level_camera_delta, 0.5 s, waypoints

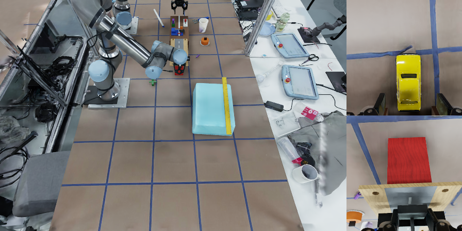R 30 877 942, 0 71 71, -100 -1 1, 40. L 43 918 1543, 0 100 0, 100 0 -6, 70. Camera 997, -1 87 49, 100 1 0

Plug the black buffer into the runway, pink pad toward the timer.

R502465496426500501460 L500501500500500500501
